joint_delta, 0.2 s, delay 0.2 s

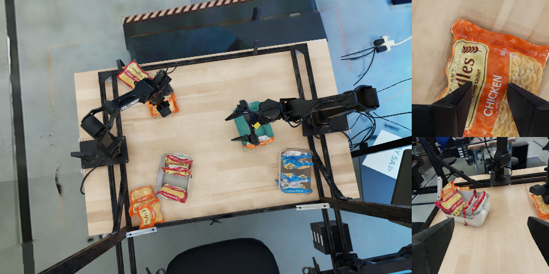R joints -2 71 47 2 -11 7, -18 -54 252, -16 91 -37, 98 10 -18, 79. L joints 42 97 53 -36 4 18, 193 215 34, 6 -17 -98, -93 -38 0, 35. Camera -209 74 1448, 15 -2 -99, -15 -99 0

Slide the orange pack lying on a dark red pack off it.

R500500500500500500501 L468537531508495469499
